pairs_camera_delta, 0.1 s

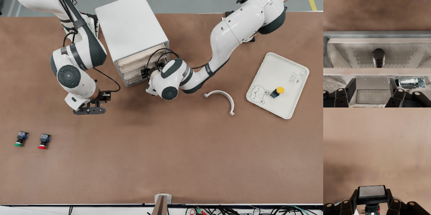R -298 -35 933, -4 18 98, -100 5 -5, 53. L -63 -234 1083, -28 -50 82, -92 38 -9, 63. Camera 1045, -3 -33 -94

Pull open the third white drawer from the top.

R: position x=+0 y=+0 z=+0 rotation rx=+0.0 ry=+0.1 rz=+0.0 grip=-39 | L: position x=-11 y=+1 z=+12 rotation rx=+1.0 ry=-1.8 rz=-0.1 grip=-1
